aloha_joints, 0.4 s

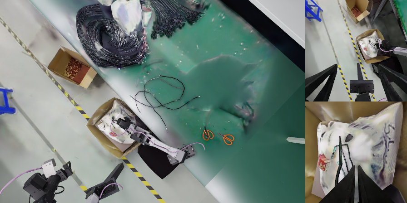R joints 40 182 111 13 0 11, 418 45 -287, 41 34 -85, 51 -85 -10, 6. L joints 13 74 90 -80 6 12, 267 354 300, 45 -1 -89, 0 -100 1, 90. Camera 283 -208 1235, 12 -5 -99, -40 -92 0
[0.233, 1.287, 1.563, -1.398, 0.113, 0.204, 1.00, 0.705, 3.174, 1.933, 0.228, 0.002, 0.194, 0.06]

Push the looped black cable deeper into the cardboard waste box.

[0.233, 1.287, 1.563, -1.398, 0.113, 0.204, 1.00, 0.815, 3.315, 2.188, 0.087, 0.001, 0.310, 0.06]
